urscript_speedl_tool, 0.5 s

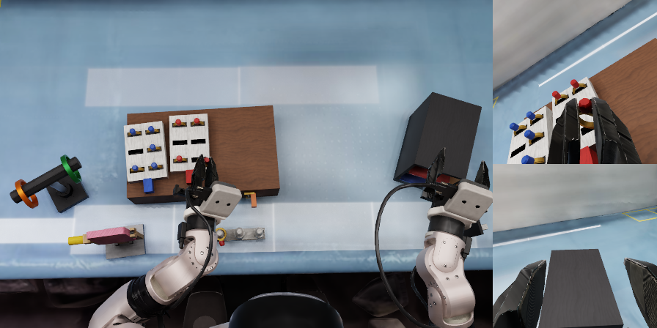R 346 724 205, 36 9 93, 93 -1 -36, 60. L -72 797 222, 1 24 97, 87 48 -13, 11. Camera 940, 0 96 27, 100 0 0

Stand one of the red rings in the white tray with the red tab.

speedl(in_tool([0.000, 0.000, 0.000, 0.00, 0.00, 0.00]), a=5) # right
rq_move(72) # right
speedl(in_tool([-0.012, -0.008, 0.021, 0.28, -0.13, -0.49]), a=5) # left
rq_move(240) # left
